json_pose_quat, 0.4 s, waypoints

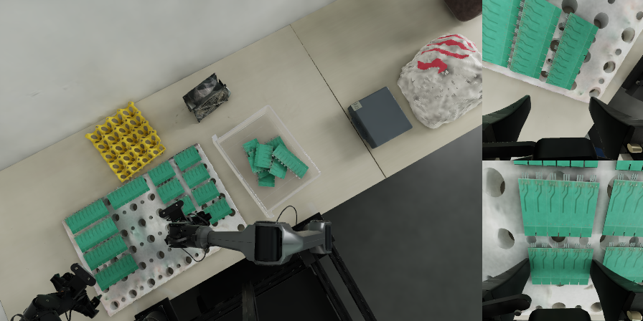R 219 52 51, 4 -2 -100, 4 -100 2, 82. L 203 407 128, -1 -1 -100, -92 -38 1, 82. Camera 194 -121 1111, 13 -8 -99, -48 -88 0
{"right": {"position": [0.219, 0.052, 0.051], "rotation": [0.010, 1.000, 0.018, 0.019], "gripper": 0.082}, "left": {"position": [0.203, 0.407, 0.128], "rotation": [0.006, 0.831, -0.556, -0.002], "gripper": 0.082}}

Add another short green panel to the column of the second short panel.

{"right": {"position": [0.221, 0.054, 0.053], "rotation": [0.005, 1.000, 0.017, 0.022], "gripper": 0.042}}
